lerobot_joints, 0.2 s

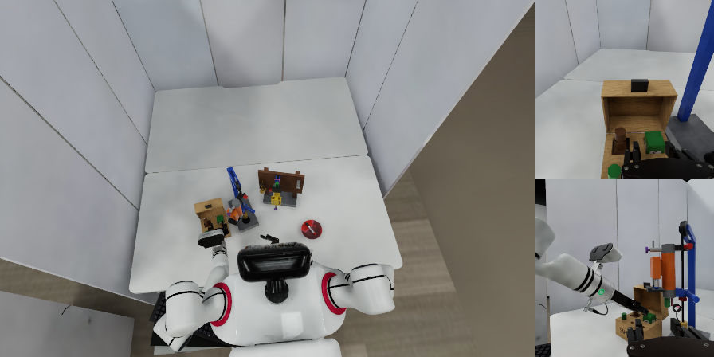R joints 6 108 -162 -58 -155 55 178, 261 38 149, 53 85 0, 85 -53 0, 45. L joints 12 -115 140 98 53 -50 -81, 376 222 96, 83 13 -53, 16 -99 0, 41. Camera -112 20 1326, 49 -3 -87, -10 -100 -2
{"right_j1.pos": 6.0, "right_j2.pos": 108.0, "right_j3.pos": -161.6, "right_j4.pos": -58.0, "right_j5.pos": -155.3, "right_j6.pos": 54.5, "right_j7.pos": 178.2, "right_grip.pos": 71, "left_j1.pos": 11.7, "left_j2.pos": -115.2, "left_j3.pos": 139.6, "left_j4.pos": 97.8, "left_j5.pos": 52.6, "left_j6.pos": -50.0, "left_j7.pos": -81.5, "left_grip.pos": 65}

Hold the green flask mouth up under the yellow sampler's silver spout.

{"right_j1.pos": 6.0, "right_j2.pos": 108.0, "right_j3.pos": -161.6, "right_j4.pos": -58.0, "right_j5.pos": -155.3, "right_j6.pos": 54.5, "right_j7.pos": 178.2, "right_grip.pos": 72, "left_j1.pos": 11.0, "left_j2.pos": -118.0, "left_j3.pos": 139.8, "left_j4.pos": 95.0, "left_j5.pos": 54.6, "left_j6.pos": -50.4, "left_j7.pos": -82.7, "left_grip.pos": 66}
